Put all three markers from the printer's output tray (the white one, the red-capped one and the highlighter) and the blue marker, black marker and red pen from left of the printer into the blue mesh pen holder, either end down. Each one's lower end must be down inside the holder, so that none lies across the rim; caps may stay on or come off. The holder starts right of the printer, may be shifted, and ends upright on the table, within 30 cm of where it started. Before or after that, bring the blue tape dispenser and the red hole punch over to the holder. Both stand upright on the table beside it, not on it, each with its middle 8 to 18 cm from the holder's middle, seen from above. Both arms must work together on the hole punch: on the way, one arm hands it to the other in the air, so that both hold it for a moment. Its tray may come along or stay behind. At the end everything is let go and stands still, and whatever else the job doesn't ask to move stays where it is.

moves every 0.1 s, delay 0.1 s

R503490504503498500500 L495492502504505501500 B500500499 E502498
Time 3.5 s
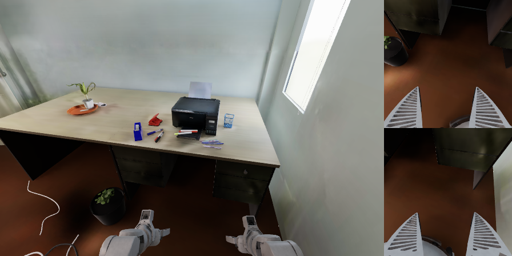C531 R559717347499587549600500502119e553608231 L455710353504585553600496500119e439609231 E500530

R506480507507496500500 L489484503508510503500
R511464512512493499500 L478471504513516505500
R515452514515492499500 L471461505517520506500
R519443517517491500500 L463452505519520507500
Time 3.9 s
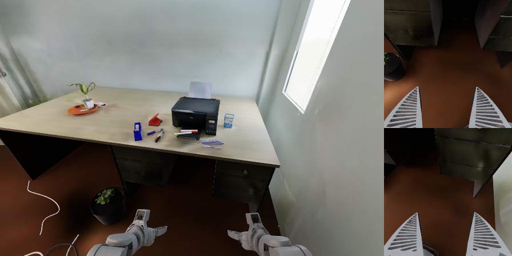C531 R561706352495581559600500509119e558608225 L451701356511577563599500483119e429605225 E500530

R522439518517491501500 L462448504519519506500
R521437518516491501500 L465446505516516502500
R520437519515492501500 L467447505513514500500
R520437520514493502500 L467447507510511499500
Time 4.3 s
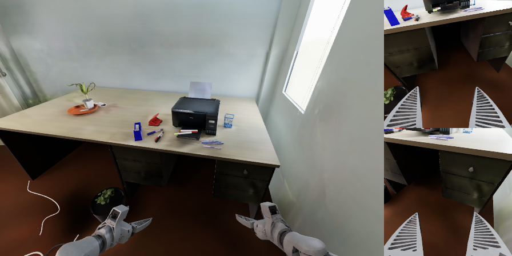C531 R569681360485565575598498521119e569606216 L436679359524560577592512462119e411594215 E500530

R519437520513493503500 L468447508507509498500
R518436521511494503500 L468445510505507497500
R518435521510495502500 L469445511503506497500
R517434523508495502500 L470445512500505497500
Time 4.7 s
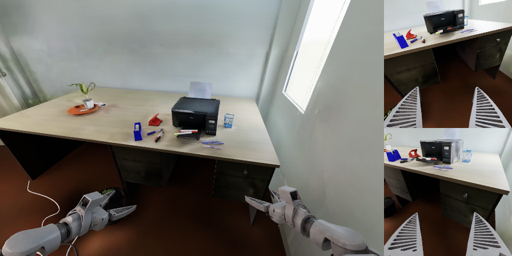C531 R577655368476550583596499529119e578604216 L422656362535551579587513453119e401586215 E500530

R517435523506496502500 L469445514498504497500
R517437523505497502500 L470444517496504497500
R516439523504497502500 L469444518495503498500
R512450519503498501500 L470445519494503500500
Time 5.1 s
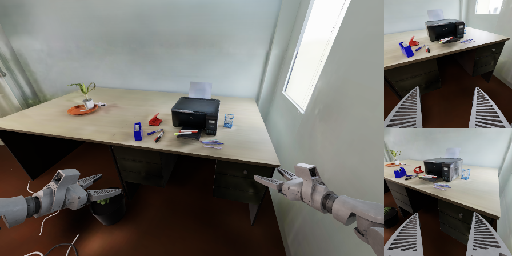C531 R584630377470542585594500534119e586604224 L410634367542552574585506447119e392577222 E500530

R509460516 L472447519493502500500
R506474510 L477456518494501501500
R505482506 L482465515495501502500
R502491503 L490477509496501501500
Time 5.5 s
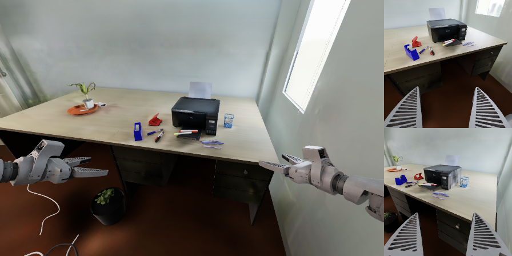C531 R587617382468541586594499535119e592604233 L400617373544559568583501445119e384566233 E500530

R501496501 L493484507
R500498500 L497493503
L499497501e497491502
Le498492501
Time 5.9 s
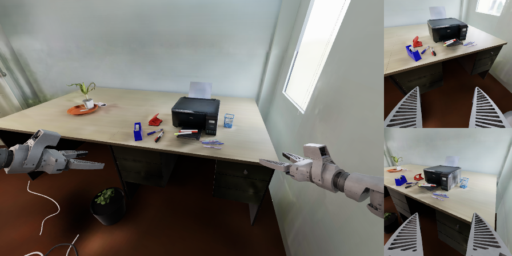C531 R587615382469541586594499535119e592604234 L397611375544560566583500444119e381560238 E500530

hold
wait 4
B505501498
B509503496
B514504495
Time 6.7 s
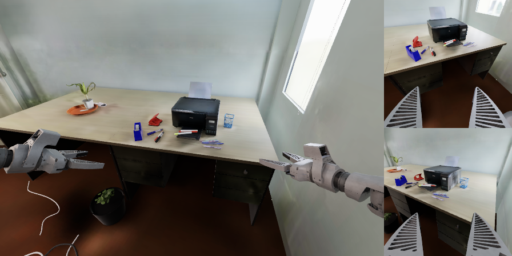C531 R587615382469541586594499535119e592604235 L397611376544561566583500444119e381559238 E500530

B518505495
B520507495
B520507495
B521508495
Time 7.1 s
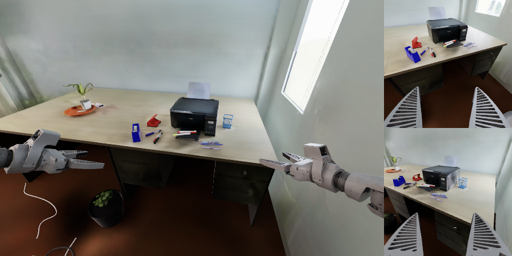C531 R589619382469541586594499535119e594607234 L398615375544561566583500444119e382562238 E500530

B521508494
B521508494
B521508495
B520508495
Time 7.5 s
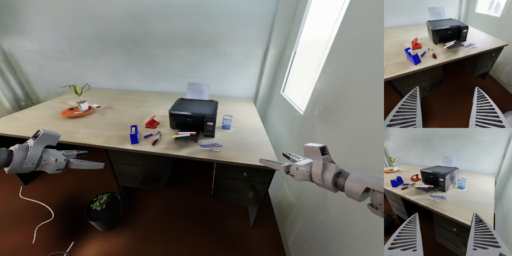C531 R587618383468541586594499535119e594606235 L397614374544561566583500445119e382561237 E500530

B520508495
B520508495
B520508495
B521508494
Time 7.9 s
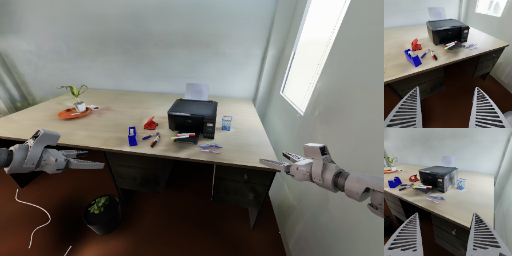C531 R587613380469541586594499534119e591602232 L397610374545561566583500444119e380557237 E500530

B521508494
B521508495
B521508495
B520508495
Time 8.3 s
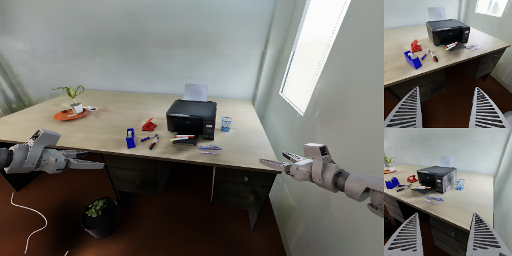C531 R586617381470541586594499533119e589606233 L396613377545561565582500443119e378560240 E500530

B520508495
B520508494
B520508494
B520508495
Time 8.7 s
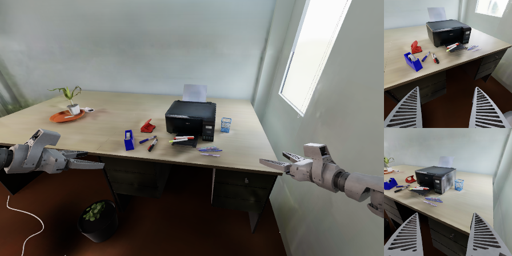C531 R588618382468541586594499535119e593607234 L398614374544561566583500444119e382562237 E500530

B520508495
B521508495
B521509495
B521509495
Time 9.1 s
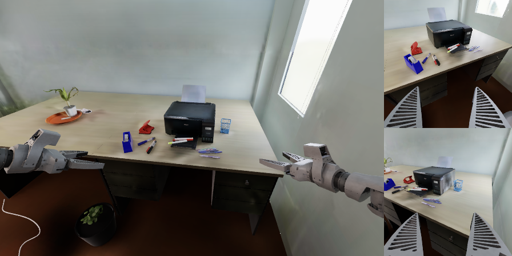C531 R587615382470541586594499533119e589604234 L397611379546561565582500443119e378559242 E500530

B521509494
B520508494
B520508495
B520508495
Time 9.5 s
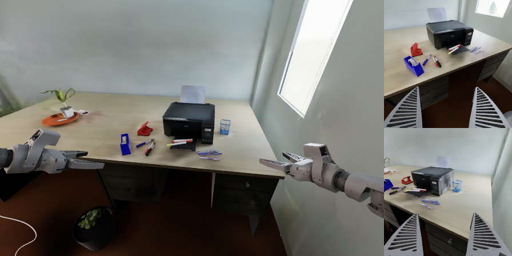C530 R588616384469541586594499534119e593604235 L398612377545561566583500444119e381559240 E500530

B520508495
B520508494
B521508494
B521508495
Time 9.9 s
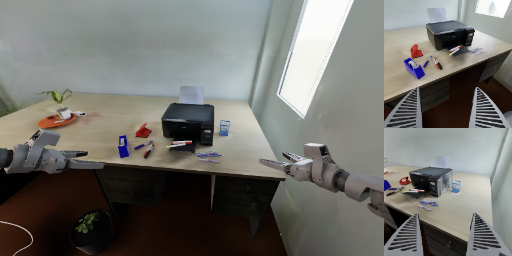C531 R588617382469541586594499534119e593606234 L398613376545561566583500444119e381561239 E500530

B521508495
B520508495
B520508495
B520508495
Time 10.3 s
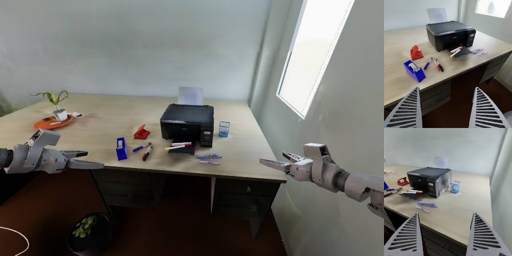C531 R587616381469541586594499534119e591605233 L397612376545561566582500443119e380560239 E500530

B520508494
B520508495
B520508494
B520508495
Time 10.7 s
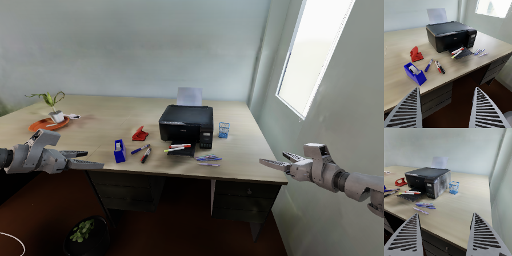C531 R588616383469541586594499535119e592605235 L398612376545561566583500444119e381559239 E500530

B521508495
B521508495
B521509494
B521509494
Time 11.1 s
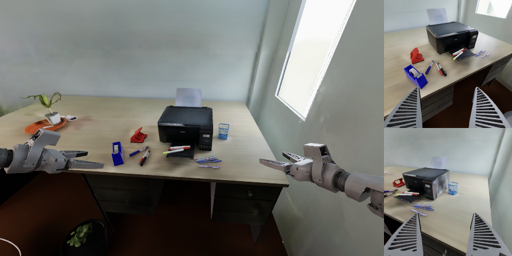C531 R592620380468541586594499535119e598608232 L402616372544561566583500444119e387563234 E500530

B520509495
B520508495
B520508495
B520508495
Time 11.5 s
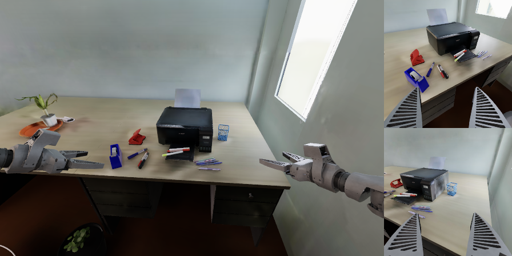C530 R588615383469541586594499535119e593603234 L398611376545561566583500444119e382558239 E500530

B520508494
B520508494
B520508494
B520508495
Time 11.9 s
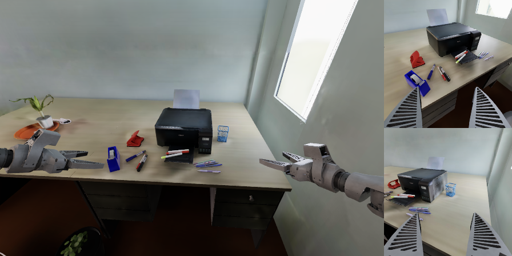C530 R589617378469541586594499534119e593606230 L399613373545561566582500443119e381561236 E500530

B520508495
B520508495
B520508495
B521508495
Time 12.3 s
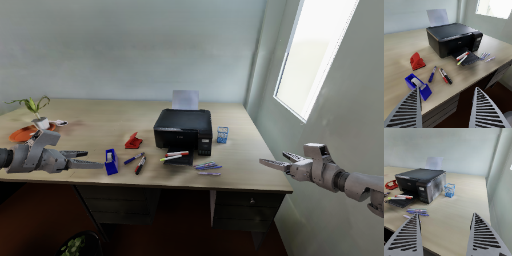C531 R586614381469541586594499535119e591603233 L396611374544561566583500444119e379558237 E500530

B521508495
B521509494
B520509495
B520509495
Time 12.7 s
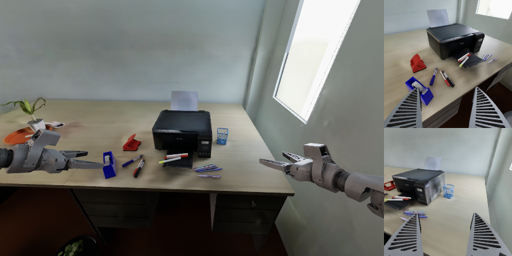C531 R584616378469541586594499535119e589605230 L394613371545561566583500444119e377560233 E500530

B520508494
B520508494
B520508495
B520508495
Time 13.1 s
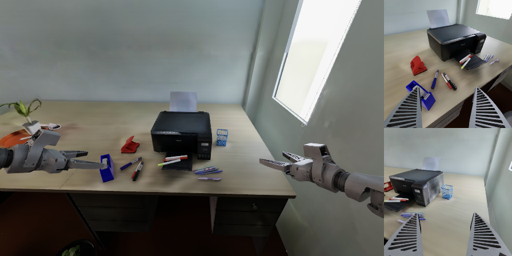C531 R588617382468541586594499535119e593605233 L397613375544561566583500444119e381560237 E500530

B520508495
B520508495
B520508494
B520508494
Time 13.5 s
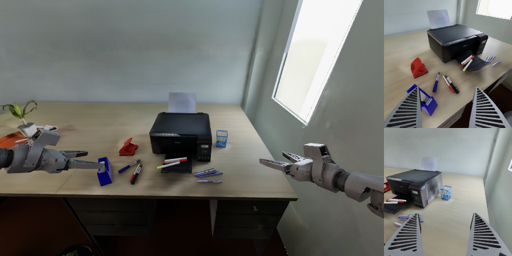C530 R591617387469541586594499534119e596605239 L401613381545561566583500444119e384560244 E500530

B520508495
B520508495
B520509495
B520509494
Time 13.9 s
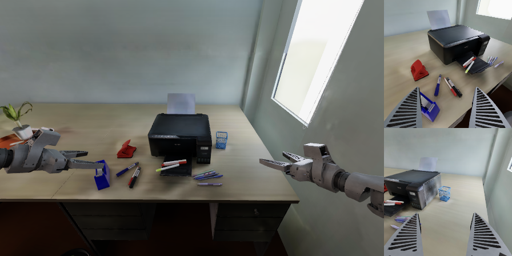C531 R589616379469541586594499535119e594604231 L399612372544561566583500444119e382559235 E500530

B521509494
B521508495
B521508495
B520508495
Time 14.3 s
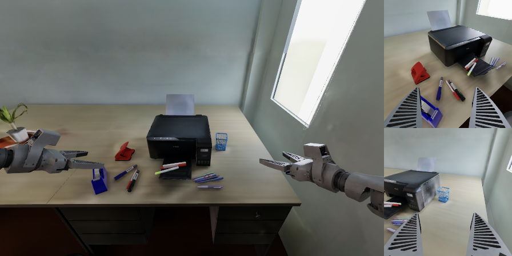C530 R588615383468541586594499535119e593604235 L398611376544561566583500444119e382559239 E500530

B520508495
B520508494
B520508494
B520508495
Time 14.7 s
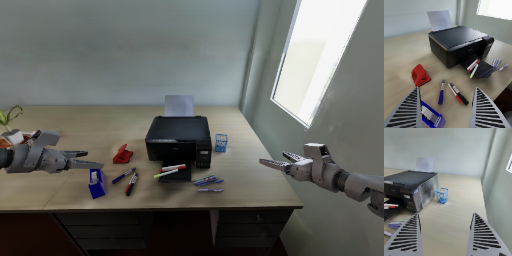C530 R591613387469541586594499534119e596602239 L401609381545561566583500444119e384557243 E500530

B520509495
B520509495
B520509495
B520508494
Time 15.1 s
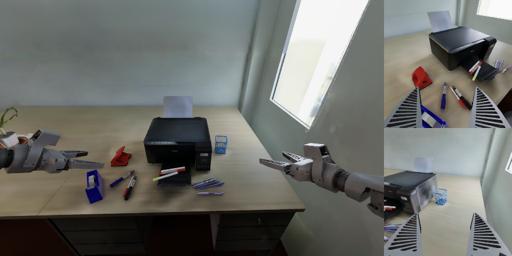C530 R590615388468541586594499535119e596604240 L400611381544561566583500444119e384559243 E500530

B520508494
B520508495
B520508495
B520508495
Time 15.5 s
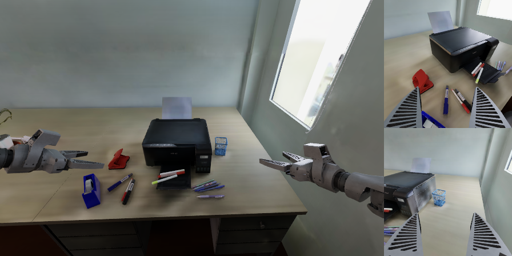C530 R585615384469541586594499535119e590604235 L395611377544561566583500444119e379559239 E500530

B520508495
B520508494
B520508495
B520509495
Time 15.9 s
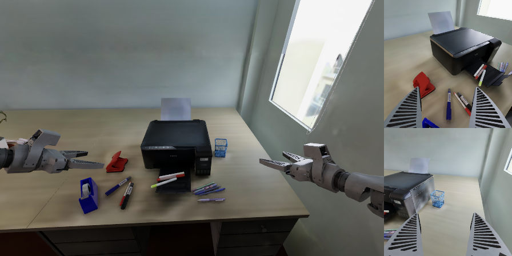C531 R588618379468541586594499535119e594607231 L398614372544561566583500444119e382562234 E500530

B520509495
B520509495
B520508495
B520508494
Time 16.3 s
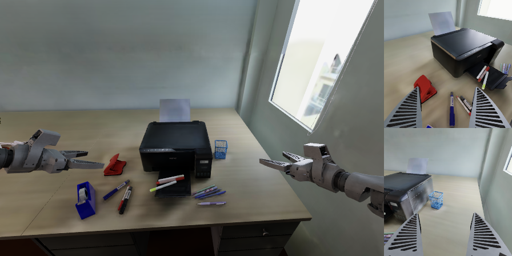C531 R588613385469541586594499534119e592601237 L397609379545561566583500444119e381556241 E500530

B520508494
B520508494
B520508495
B520508495
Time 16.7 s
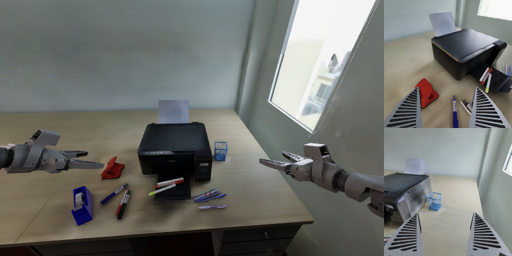C530 R589616383468541585593499536119e595604235 L399612374544561567583500445119e384559236 E500530

B520508495
B520509495
B520509495
B520509495
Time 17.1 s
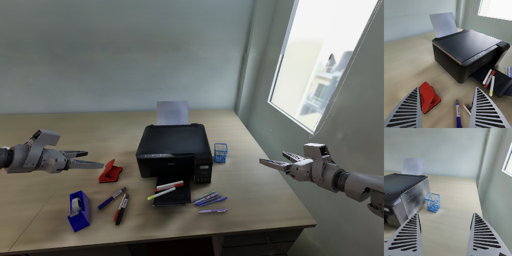C531 R586616381469541586594499534119e591605233 L396612375545561566583500444119e379560238 E500530

B520508495
B520508494
B520508494
B520508495
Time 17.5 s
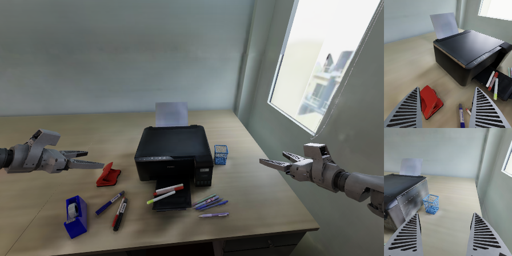C531 R586619383469541586594499534119e590608235 L395615377545561566582500443119e378562240 E500530

B520508495
B520508495
B515507496
B510505498
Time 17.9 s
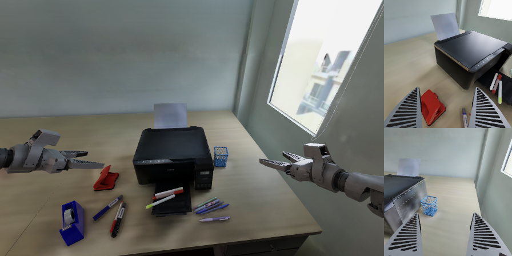C531 R588614382469541586594499534119e592603234 L397611376545561566582500443119e380558239 E500530

B506504499
hold
hold
hold
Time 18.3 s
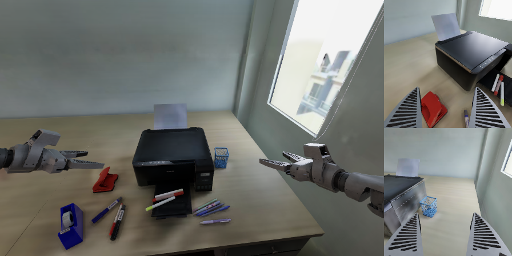C531 R589619380468541586594499535119e594608232 L399615373544561566583500444119e382562236 E500530

hold
R493503506499502500460 L498508507500505505500
R486506513498504500460 L495516515501510510500
R472512524497508500460 L486521528505517520500
R465515532497511500464 L481526537507522527500
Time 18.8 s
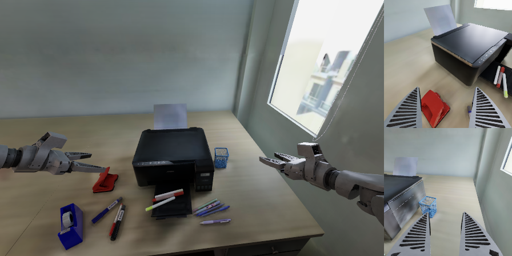C531 R585622384473543586595500531070e590609236 L398624376545566561576508435119e382559243 E500530

R456516538497513500473 L478520538506524533500
R454516542497514500495 L478510539506524537500
R453515542497513501500 L483503528499522537500
R455515541497512501500 L489500516493518535500
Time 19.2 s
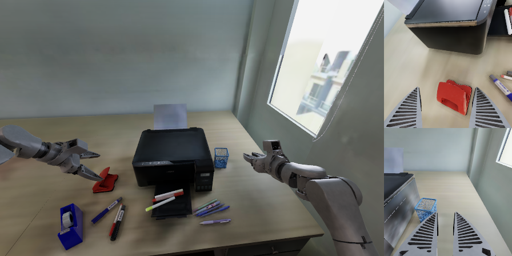C531 R568630399489548587599499513037e571613248 L391640385527584548538536415119e383554262 E500530

R463512533498509501500 L495493509490512526500
R469509525499506501500 L500494502487507517500
R481504517500504500500 L502496503491502508500e510487530
R486502511501503500500 L504498506495500503500e507486521
